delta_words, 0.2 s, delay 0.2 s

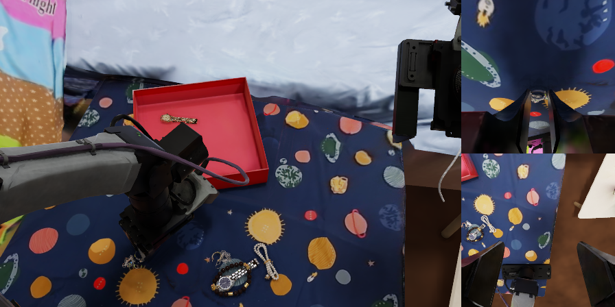R 244 402 294, 6 87 49, 99 -1 -12, 87. L -146 689 263, -1 100 -1, 66 0 -75, 20. Camera 708, 0 83 55, 100 0 0

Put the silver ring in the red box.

R right 0 L right 4 up 99 away 54 cw 11 close 20
